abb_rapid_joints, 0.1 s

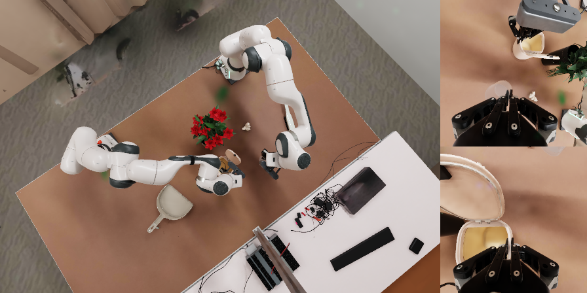R joints 35 55 11 -62 6 124 -62, 566 52 118, -5 28 -96, 98 17 -1, 9. L joints -12 32 -12 -78 -7 99 61, 603 259 242, -26 -16 -95, -95 -16 28, 6. Camera 542 -7 1472, -11 8 -99, 58 81 0
T_ROB_R: MoveAbsJ [35.2,54.7,10.9,-62.3,5.5,124.1,-61.7], vmax, fine, tool0;
T_ROB_R: g_MoveTo 8.9;
T_ROB_L: MoveAbsJ [-11.6,32.5,-11.6,-78.4,-7.1,98.9,60.5], vmax, fine, tool0;
T_ROB_L: g_MoveTo 5.6;

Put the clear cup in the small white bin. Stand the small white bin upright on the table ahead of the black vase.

T_ROB_R: MoveAbsJ [35.3,53.0,10.8,-65.9,5.3,125.6,-61.4], vmax, fine, tool0;
T_ROB_R: g_MoveTo 0.0;
T_ROB_L: g_MoveTo 0.0;
